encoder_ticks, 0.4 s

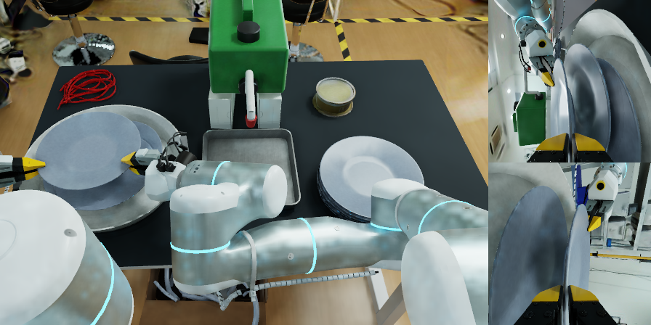R joints -7 47 -87 110 -3 134 -127, 668 289 97, 36 87 -34, 12 32 94, 5. L joints 83 100 41 84 7 15 131, 658 487 95, 38 -90 -23, -10 21 -97, 3. Camera 57 38 845, 63 -2 -78, -2 -100 1
1973,2581,1056,3296,2010,3577,606,5,2993,3185,2518,3008,2131,2217,3542,3

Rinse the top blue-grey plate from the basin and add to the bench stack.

1906,2591,1095,3336,1997,3567,614,0,2996,3200,2520,3066,2140,2261,3537,0
